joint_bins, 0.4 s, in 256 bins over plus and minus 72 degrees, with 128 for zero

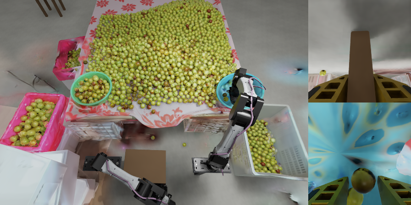R joints -20 123 98 -57 16 69, 403 -504 437, 3 -31 -95, -100 0 -3, 39. L joints -118 179 103 -32 -34 58, -71 -23 74, 62 -1 -79, 2 100 0, 28. Camera -137 6 1364, 48 1 -88, 2 -100 -1

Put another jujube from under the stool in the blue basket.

128 128 128 128 128 128 135 128 128 128 128 128 128 47
